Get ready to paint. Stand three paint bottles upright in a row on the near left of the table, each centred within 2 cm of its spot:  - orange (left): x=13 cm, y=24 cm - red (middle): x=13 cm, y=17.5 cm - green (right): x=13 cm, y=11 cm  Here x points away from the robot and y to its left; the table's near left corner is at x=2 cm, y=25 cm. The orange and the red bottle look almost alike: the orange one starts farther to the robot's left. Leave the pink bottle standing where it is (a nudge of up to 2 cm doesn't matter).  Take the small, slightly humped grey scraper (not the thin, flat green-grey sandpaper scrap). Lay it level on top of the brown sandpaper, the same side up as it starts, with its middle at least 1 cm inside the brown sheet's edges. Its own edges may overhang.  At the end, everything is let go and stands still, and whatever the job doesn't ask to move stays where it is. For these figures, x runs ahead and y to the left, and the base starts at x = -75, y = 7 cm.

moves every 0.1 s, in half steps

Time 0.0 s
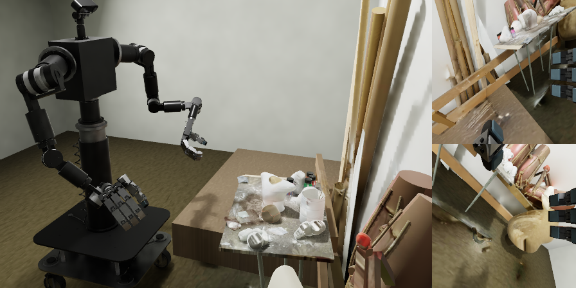C520 R429702603564577496515492599114e329662643 L485713819593536500498505400114e405662861 E503542

B500500499 E640555
L497502499 E640555
L498502498 E598522
L498502498 E530501
L498502498
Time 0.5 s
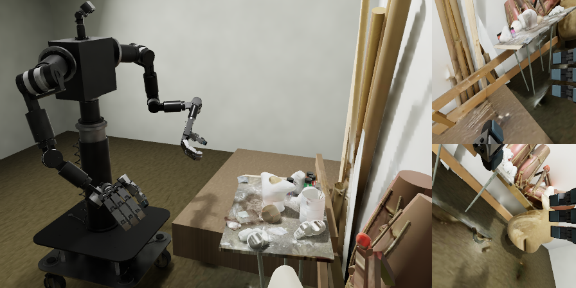C520 R429702603564577496515492599114e329662643 L485713819593536500498505400114e405662861 E528552

hold
L492504499e494502501
L476510498495498503500e478502508
L454516496490494509500e459504517
L429520498488492512500e439504526
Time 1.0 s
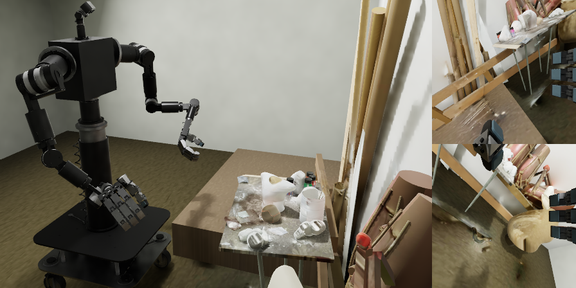C520 R428702603564577496515492599114e328662643 L478715818592539500500500400114e399662864 E528552

L411520499485490516500e421500535
L394518504483486519500e408494543
L383514509482482523500e396486550
L376506516479478527500e392474553
L373496521479476529500e389464554
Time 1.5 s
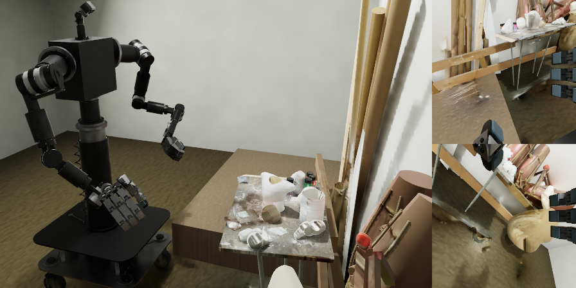C520 R428702603564577496515492599114e328662643 L449718820582558506517485403114e375658876 E528552

L374488527480474533500e389452554
L381480533480470535500e396444553
L390474538482468534500e402436551
L402470540484468534500e412432544
L416468541486470532500e425432538
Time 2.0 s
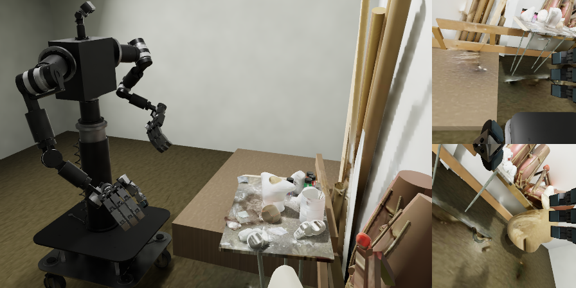C520 R428702603564577496515492599114e328662643 L421712829557581513548480415114e350643888 E528552

L433468539489474527500e438436532
L448472534492478523500e451444524
L463478524493482517500e465458516
L479488515496488510500e480474509
L491496507499496504500e491490503
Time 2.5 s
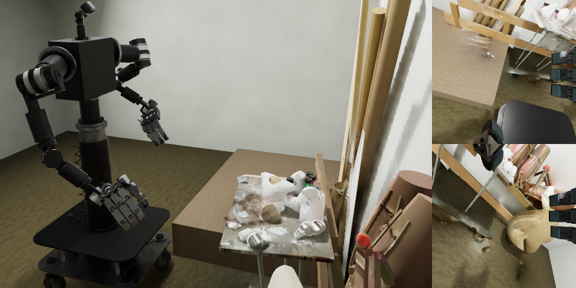C520 R429702603564577496515492599114e329662643 L411706835542589516564484424114e340632893 E528552

hold
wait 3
B505499498
B510499496
B515498494
B518498493
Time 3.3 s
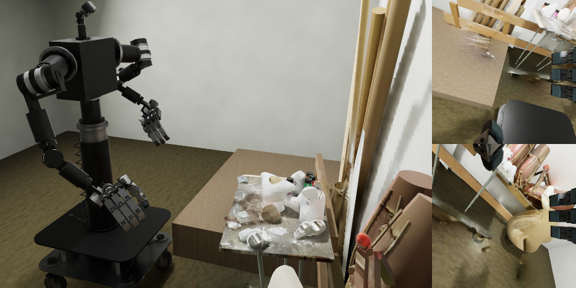C520 R429702602564577496516492598114e329662643 L412706835542590516564484424114e342632893 E528552

B519498492
B520498492
B520498492
B520497492
B520497492
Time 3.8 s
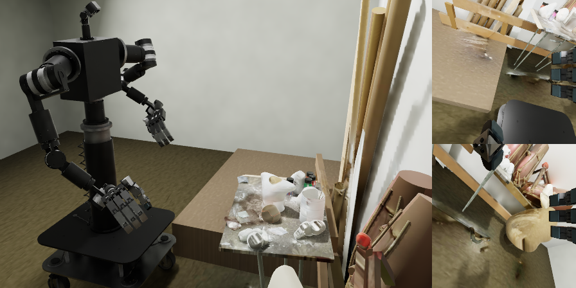C520 R433702598564577495517492598114e334662641 L420706831542590515562484423114e351632890 E528552

B519497491
B519497492
B519497492
B519498491
B520498492
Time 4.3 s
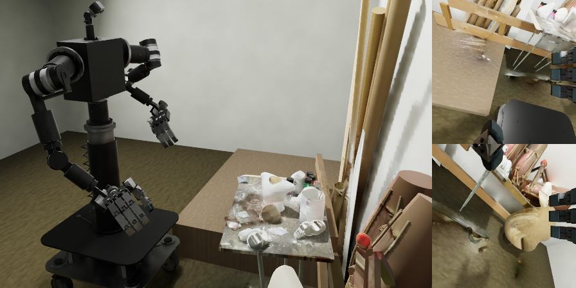C520 R435702594564577493519492598114e337662638 L427706827542590514561484422114e359632887 E528552

B520498492
B520497491
B520497492
B519497492
B519497492
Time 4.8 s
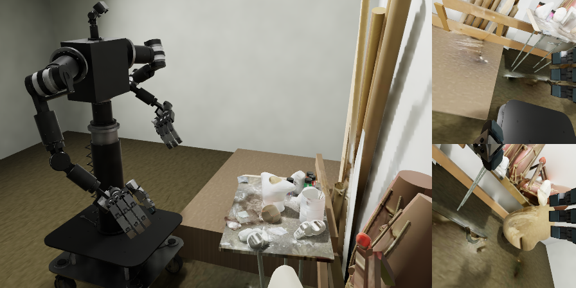C520 R438702589564577492521492597114e341662636 L434706822542590514559484421114e367632884 E528552

B519498492
B519498492
B520498491
B520497491
B520497492
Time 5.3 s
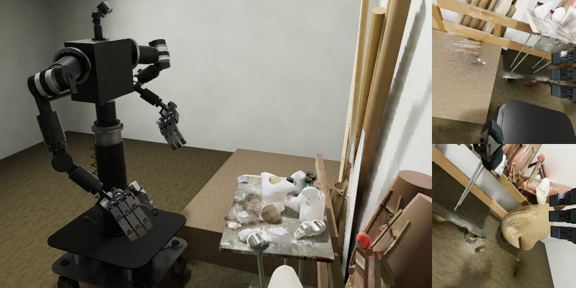C520 R441702585564577491523492597114e344662633 L441706818543590513558484420114e375632881 E528552

B520497492
B520498492
B520498492
B519498491
B519497491
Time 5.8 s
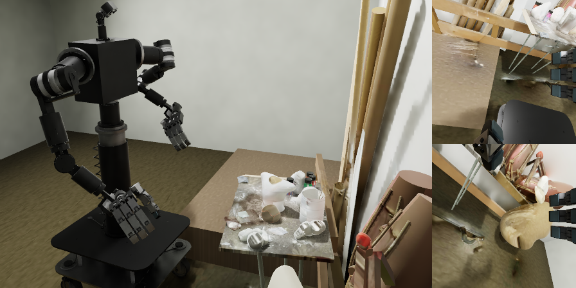C520 R443702581563577490525492597114e348662631 L448706814543590512556484419114e383632878 E528552

B519497492
B519497492
B520497492
B520498492
B520498491
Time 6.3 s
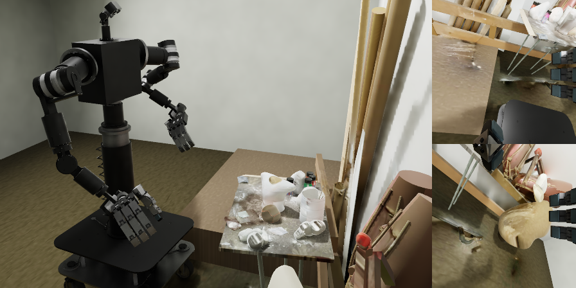C520 R446702576563577489526492596114e351662628 L455706809543590511555484418114e391632875 E528552

B520498491
B520498492
B520497492
B519497492
B519497492
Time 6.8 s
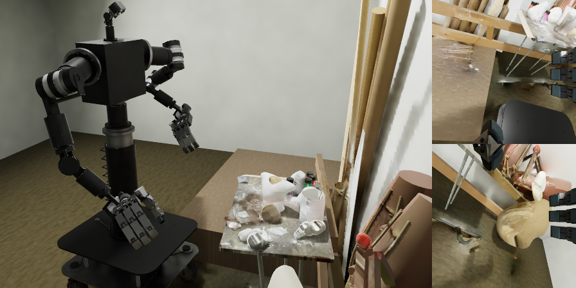C520 R448702572563577488528492596114e355662625 L462706805543590510553484417114e399632871 E528552

B519497492
B519498491
B520498491
B520498492
B520498492
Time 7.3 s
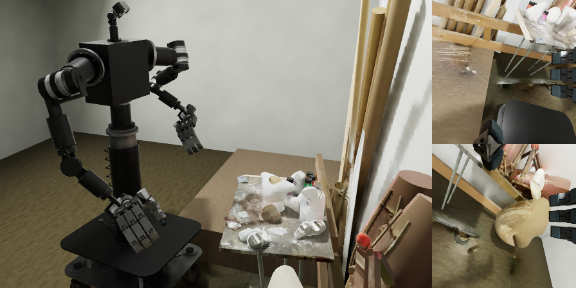C520 R451702568563577486530492595114e358662623 L468706800543590510552484416114e407632868 E528552

B520497492
B520497492
B520497492
B520498492
B519498491
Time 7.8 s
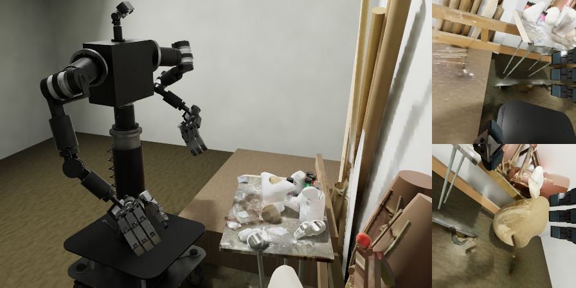C520 R453702563562577485532492595114e361662620 L475706795544590509550484415114e415632864 E528552

B519498491
B519498492
B519497492
B520497492
B520497492
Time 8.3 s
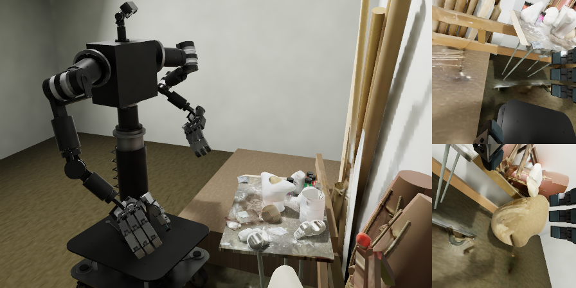C520 R455702559562577484533492594114e364662617 L481706790544590508549484414114e422632860 E528552

B520498492
B520498491
B520498491
B520498491
B520497492
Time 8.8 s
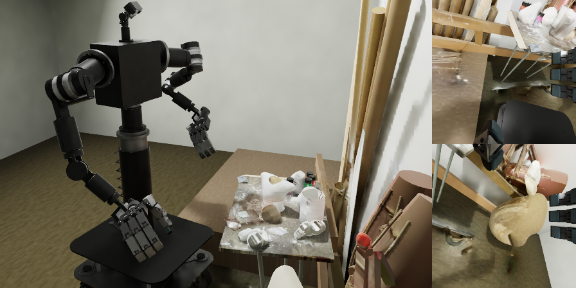C520 R457702554562577483535492593114e368662614 L488706785544590507547484413114e430632856 E528552

B519497492
B519497492
B519498492
B520498492
B520498491
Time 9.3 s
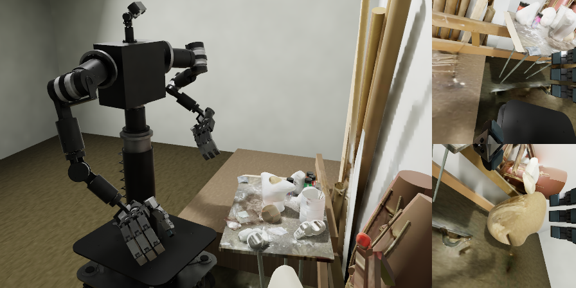C520 R459702549562577482537492593114e371662611 L494706780544590506545484412114e437632852 E528552

B520498491
B520497492
B520497492
B520497492
B520498492
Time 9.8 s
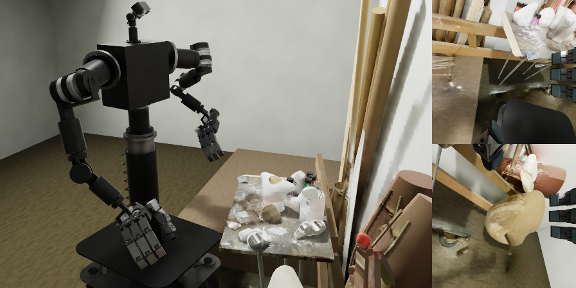C520 R461702545561577481538492592114e374662608 L500706774544590506544484412114e445632847 E528552

B519498492
B519498492
B519498492
B520498492
B520498491
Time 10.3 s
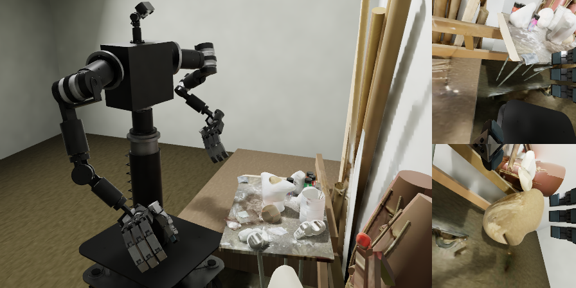C520 R463702540561577480540492591114e377662605 L506706769544590505542484411114e452632843 E528552

B520498491
B520497492
B520497492
B520497492
B520498492
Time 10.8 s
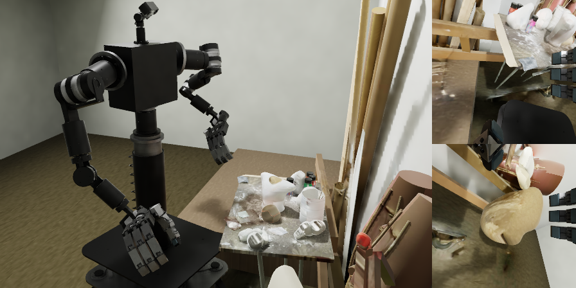C520 R465702535560577479542492591114e380662602 L512706763544590504541484410114e460632838 E528552

B519498491
B519498491
B519498492
B520498492
B520498492
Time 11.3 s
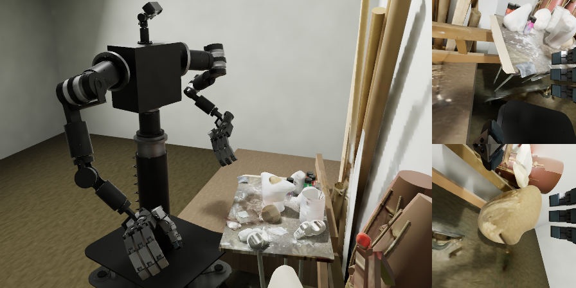C520 R466702531560577477543492590114e382662599 L517706759544590503539484409114e466632834 E528552

B520498492
B520497492
B520497491
B520497491
B520498492
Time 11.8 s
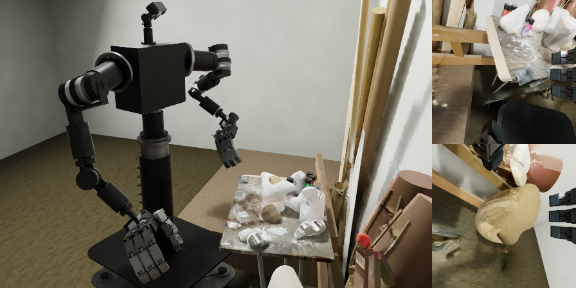C520 R468702526560577476545492589114e386662595 L523706752544590502537484409114e474632829 E528552

B519498492
B519498492
B519498492
B520498491
B520498491
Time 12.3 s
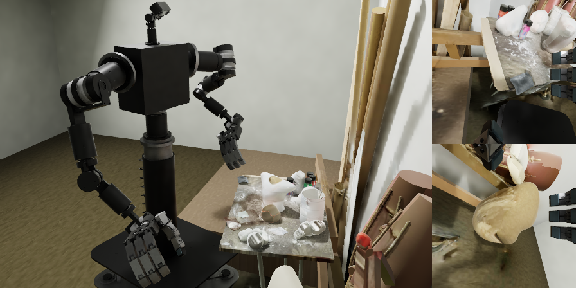C520 R470702521559577475547492588114e388662592 L529706746544590502535484408114e481632824 E528552

B520498492
B520498492
B520497492
B520497492
B520497492
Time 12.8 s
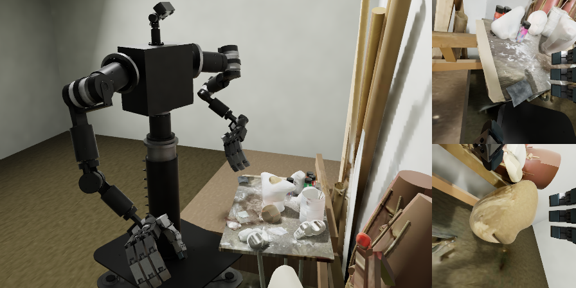C520 R471702516559577474548492587114e391662589 L535706740544590501534484407114e488632819 E528552

B520498492
B519498492
B519498491
B519498491
B520498492
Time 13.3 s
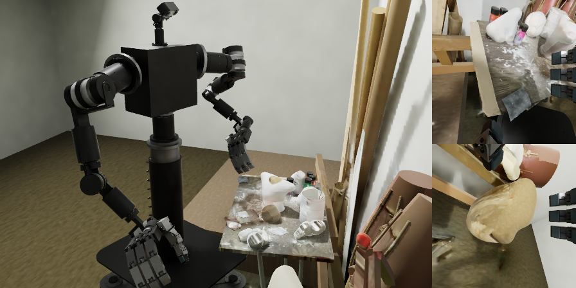C520 R472702511558577473550492586114e394662585 L540706734544590500532484407114e495632814 E528552

B520498492
B515498494
B510499496
B505499497
hold
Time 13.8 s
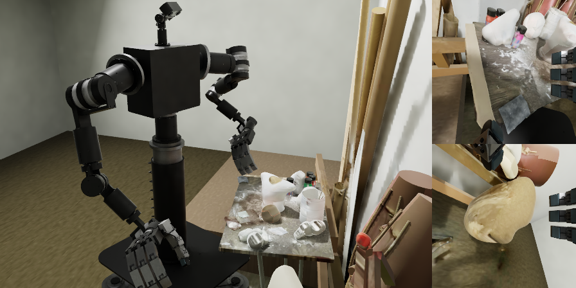C520 R473702508558577472551492586114e395662583 L543706730544590499531484406114e500632811 E528552

hold
hold
hold
L497516495e514500507
L489548486e539502518
L486558491e545502519
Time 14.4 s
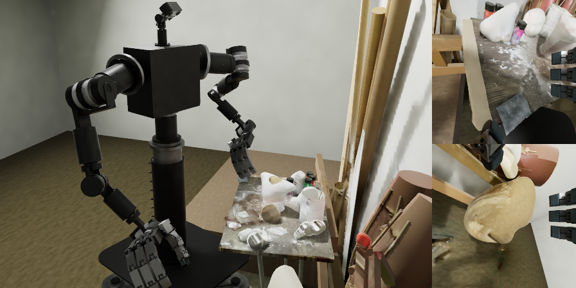C520 R473702508558577472551492586114e395662583 L542712729545589499531484406114e503632812 E528552

L489532498e525502511
L498506500
hold
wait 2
L502512498500500500482
L503522497500500500482
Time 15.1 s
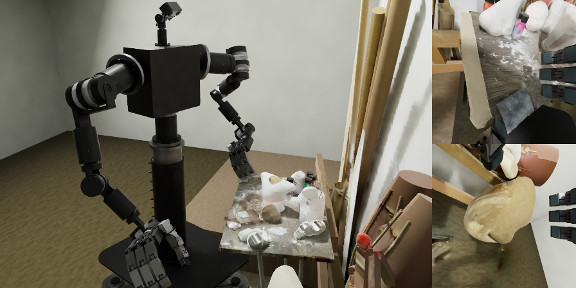C520 R473702508558577472551492586114e395662583 L541715728544590499531484406093e506632813 E528552

L506524499500498500505
L502514498
L500510498500500500495
L500512498500500500495
L501512496500500500496
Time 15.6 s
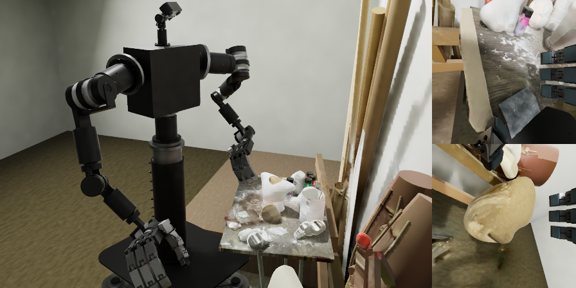C520 R473702508558577472551492586114e395662583 L542720728544590500532484407087e507635811 E528552

L501508496500500500493
L501506496500500500496
L501506496500500498493
L503506497500500498494
L506506501499500496491
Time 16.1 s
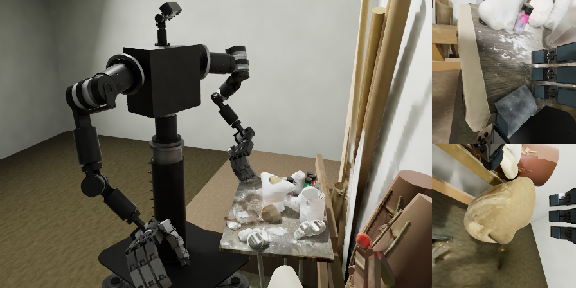C520 R473702508558577472551492586114e395662583 L541721727543590499532484407068e507636810 E528552

hold
hold
L502488500
L502478500
L500472498
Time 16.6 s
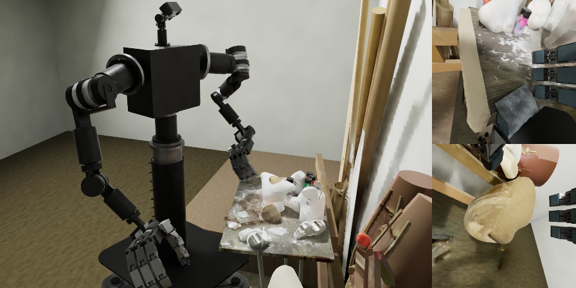C520 R473702508558577472551492586114e395662583 L542718727544590499531484406069e507635811 E528552

L500472500
L500478500
L500490500
hold
hold
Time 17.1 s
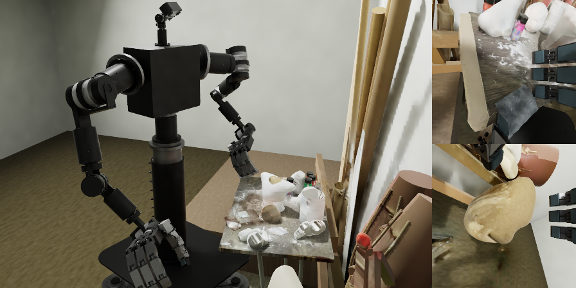C520 R473702508558577472551492586114e395662583 L542714727544590499531484406069e506633813 E528552

hold
L495504487500498498500e492502493
L487508452494488499500e476512475
L475512405488476501500e454522451
L464508363482470504500e441528427
L453496332481466506500e435530410
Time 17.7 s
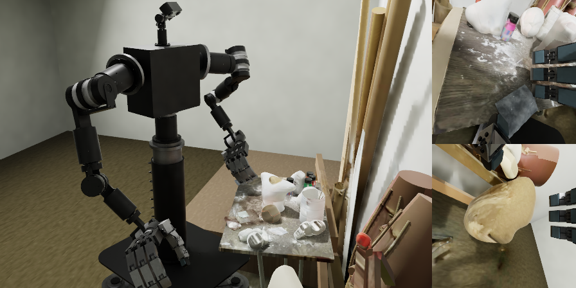C520 R473702508558577472551492586114e395662583 L536716705544590498547475415069e496637801 E528552

L445476311481468506500e433524398
L442456308481474508500e441518396
L448442325483480508500e452512404
L457442360487486507500e465504424
L473460414491492506500e480502453
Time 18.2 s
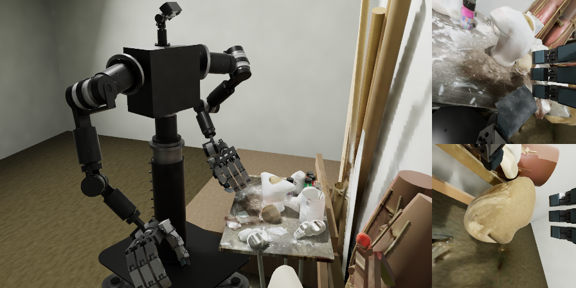C520 R473702508558577472551492586114e395662583 L523704663539592493564467430069e483640779 E528552

L491484467e494500481
L498498492
L500500500
hold
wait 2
L505512485504498499500e501506485
